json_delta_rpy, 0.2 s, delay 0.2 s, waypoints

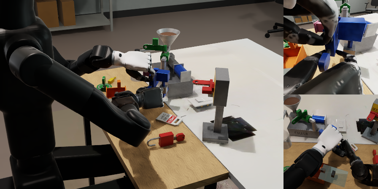R 471 20 97, 42 88 -23, 90 -44 -5, 22, tips 14 89 169, 14 129 188, 6 91 124, -9 97 116, -31 110 118. L 454 -4 139, 53 -14 -83, 63 -59 50, 0, tips -10 105 160, -12 135 165, -3 111 116, 11 112 111, 34 113 109. Camera -107 -1126 768, 37 79 -48, 91 -42 0

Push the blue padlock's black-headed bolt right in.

{"right": {"position": {"x": 0.3, "y": 0.0, "z": 1.3}, "rotation": {"roll": -0.2, "pitch": -0.1, "yaw": 0.3}, "grip": 0.00, "thumb": {"thumb_x": 0.1, "thumb_y": -0.4, "thumb_z": 0.2}, "index": {"index_x": 0.0, "index_y": -0.6, "index_z": -0.1}}, "left": {"position": {"x": 8.1, "y": 9.2, "z": -0.8}, "rotation": {"roll": -0.1, "pitch": 0.4, "yaw": 0.1}, "thumb": {"thumb_x": 0.0, "thumb_y": -0.1, "thumb_z": 0.0}, "index": {"index_x": 0.0, "index_y": -0.1, "index_z": -0.1}}}
